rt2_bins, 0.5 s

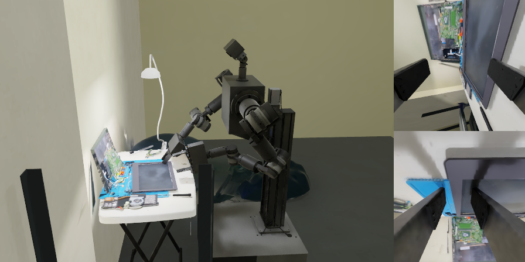R 492 -54 28, 60 6 -80, -9 100 1, 35. L 420 122 91, 97 8 -21, -21 -1 -98, 86. Base. Head 0 46. Camera 423 1774 871, -6 -94 -34, -100 7 0

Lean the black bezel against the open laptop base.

0 128 128 128 128 127 129 214 128 128 128 128 128 128 0 128 128 128 128 128
